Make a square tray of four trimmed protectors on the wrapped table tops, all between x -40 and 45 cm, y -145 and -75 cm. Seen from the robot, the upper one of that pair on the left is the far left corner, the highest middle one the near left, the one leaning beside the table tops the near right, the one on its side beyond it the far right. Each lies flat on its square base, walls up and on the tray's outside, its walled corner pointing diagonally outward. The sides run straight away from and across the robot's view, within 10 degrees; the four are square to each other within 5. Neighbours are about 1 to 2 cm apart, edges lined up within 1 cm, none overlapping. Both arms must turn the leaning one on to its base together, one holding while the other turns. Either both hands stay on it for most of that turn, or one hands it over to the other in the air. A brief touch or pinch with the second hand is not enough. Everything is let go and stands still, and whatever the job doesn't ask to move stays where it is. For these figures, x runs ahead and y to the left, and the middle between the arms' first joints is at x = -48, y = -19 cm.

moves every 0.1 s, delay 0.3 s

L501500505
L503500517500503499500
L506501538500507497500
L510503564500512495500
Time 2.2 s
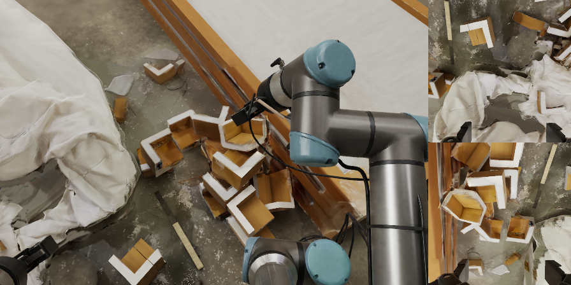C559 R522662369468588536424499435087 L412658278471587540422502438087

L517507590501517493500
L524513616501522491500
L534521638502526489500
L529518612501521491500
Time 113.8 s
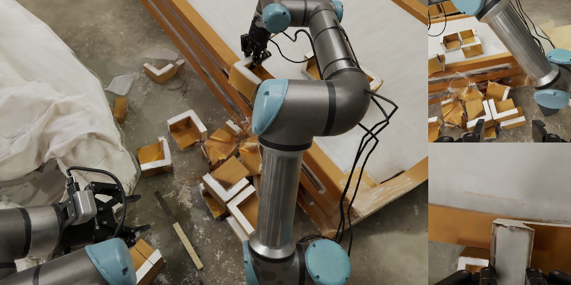C559 R537722465482598489563503423028 L466659301564568536538513408059

R574508509
R548505505
R527503502
R514501501
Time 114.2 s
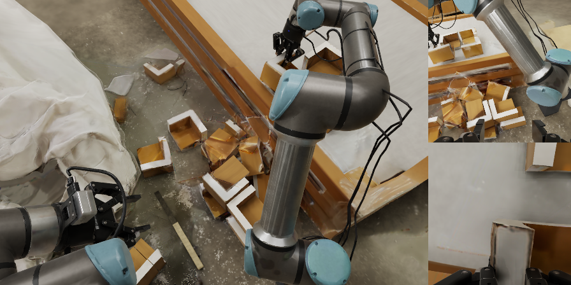C559 R569726472482598489565504424028 L466659301564568536538513408059

R507500500
R504500500
R502499500
hold
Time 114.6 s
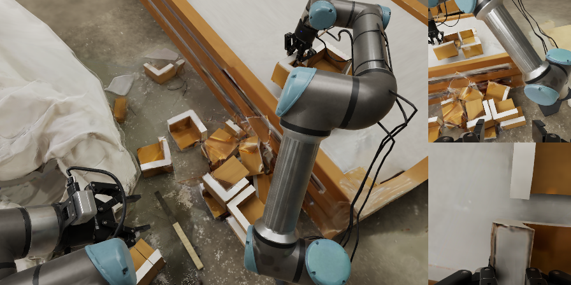C559 R575727472482598489566504425028 L466659301564568536538513408059

hold
hold
hold
R501506500
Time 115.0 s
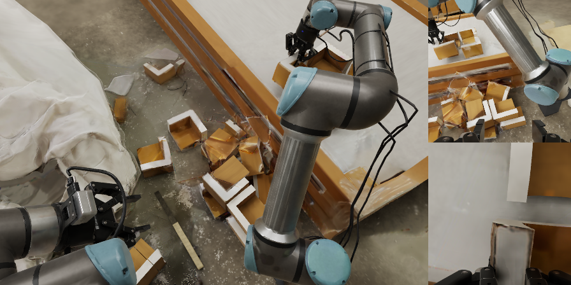C559 R576727472482598489566504425028 L466659301564568536538513408059

R502512500501500500490
R503515500
R505520499
R505522498501499500490
R506524498
R505521498
R505521498501499499490
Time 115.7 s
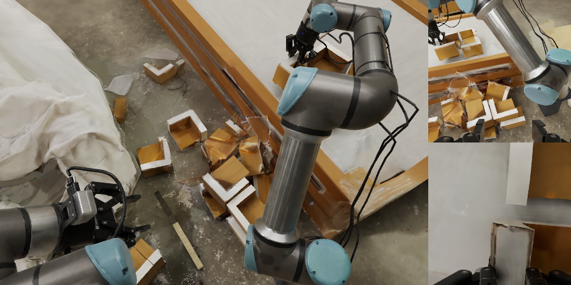C559 R577730472482598490566505425028 L466659301564568536538513408059

R504522499
R503520499
R502519499
R502517499
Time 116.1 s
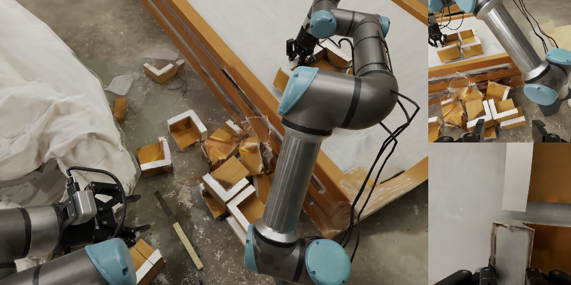C559 R578735472482598491566505425028 L466659301564568536538513408059

R501515499
R501511499500500500514
R500508499
R500505499500500500505
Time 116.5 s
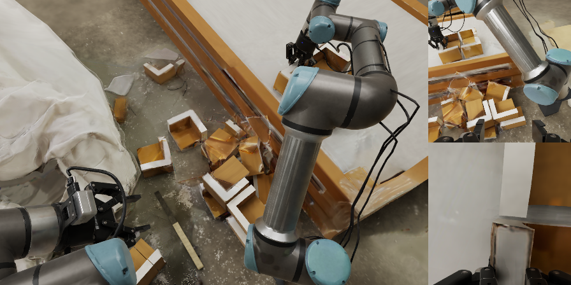C559 R578739472483598491566505425028 L466659301564568536538513408059

R500503499500500500505
R500502499
R500502499500500500494
R500501500500500500509
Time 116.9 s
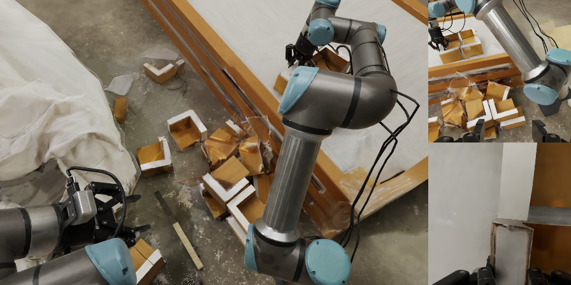C559 R579741472483598491566505425037 L466659301564568536538513408059

R500500500500500500511
R500499500500500500525
R500499500500500500523
R502489501500500500518
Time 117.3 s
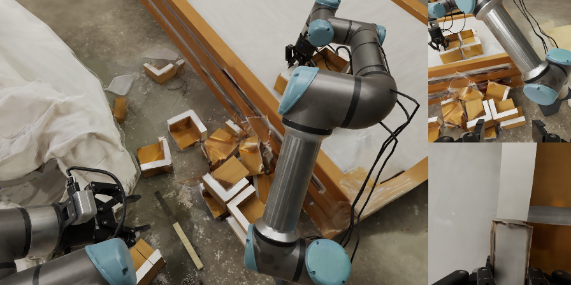C559 R579741472483598491566505425034 L466659301564568536538513408059

R504479502500500500517
R507460503500500500505
R510443504
R514431491501501497500
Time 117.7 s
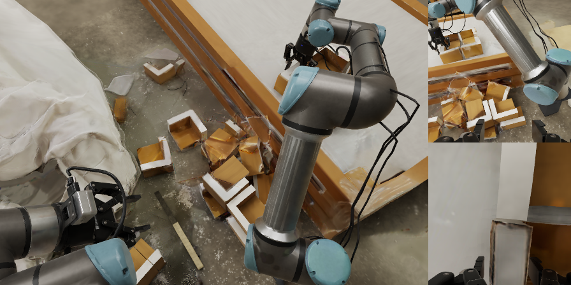C559 R579741472483598491566505425058 L466659301564568536538513408059

R518425478502501495500
R520422464504502492500
R516439468503502493500
R516441462504502493500
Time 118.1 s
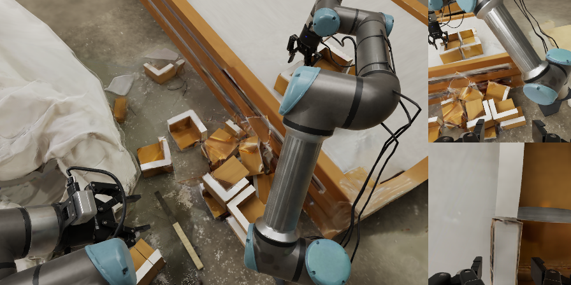C559 R581728471484598491566504425060 L466659301564568536538513408059

R517440459504503492500
R519435453504503491500
R521430449505503490500
R517445459504502492500
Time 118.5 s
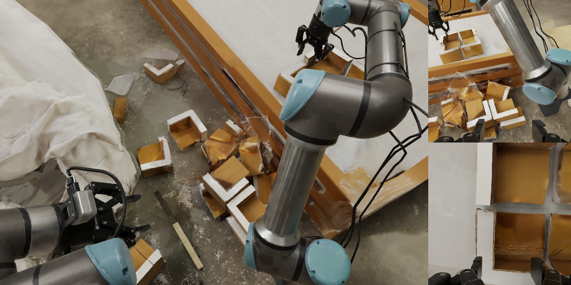C559 R586712463490599494565503424060 L466659301564568536538513408059

R517443458504503492500
R512459470503502495500
R508471479502501496500
R505483487
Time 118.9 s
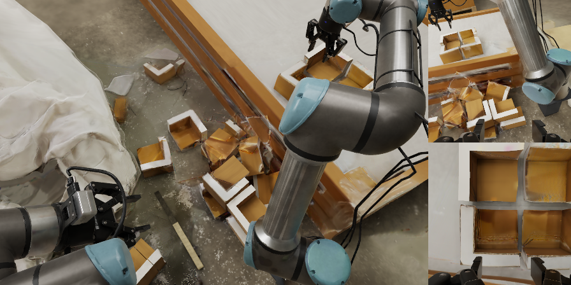C559 R591697452497600498564501423060 L466659301564568536538513408059

R502491493
R501495497
R500497498
hold
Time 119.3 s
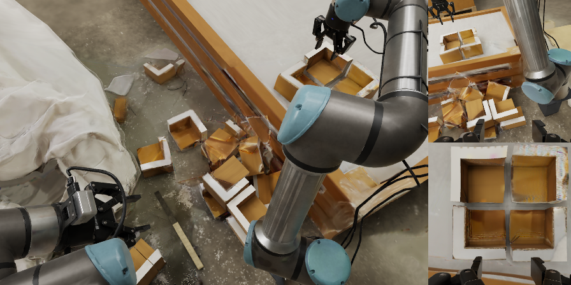C559 R592691448500600500563500422060 L466659301564568536538513408059

hold
hold
hold
hold
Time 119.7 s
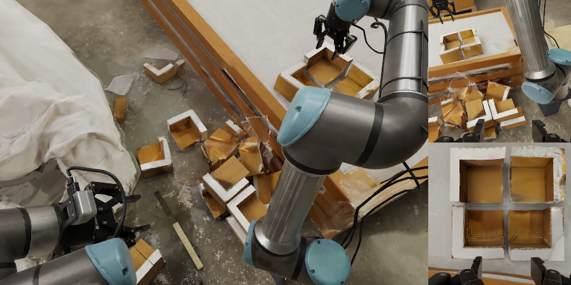C559 R593690447500600500563500422060 L466659301564568536538513408059

hold
hold
hold
hold
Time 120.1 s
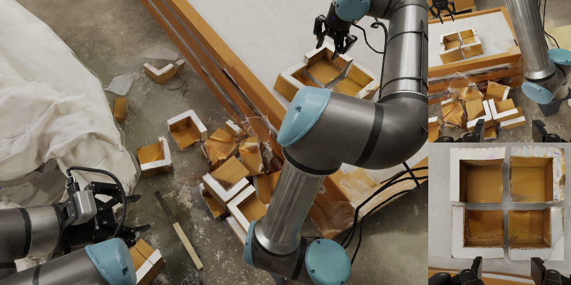C559 R593690447501600500563500422060 L466659301564568536538513408059

hold
hold
hold
hold
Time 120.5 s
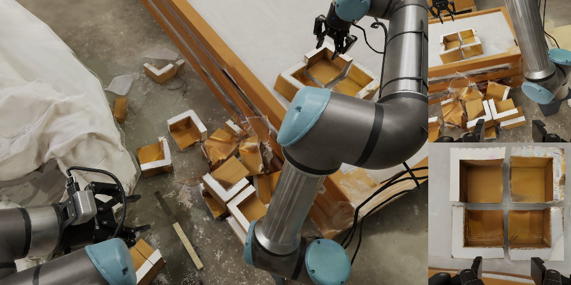C559 R593690447501600500563500422060 L466659301564568536538513408059

hold
hold
hold
hold
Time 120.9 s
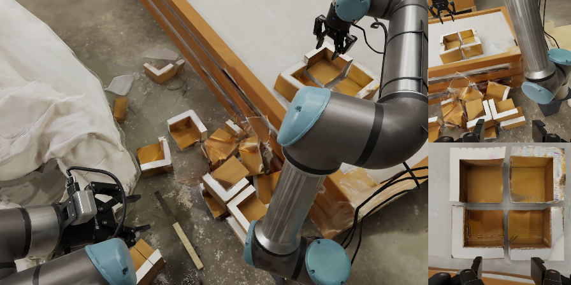C559 R593690447500600500563500422060 L466659301564568536538513408059

done
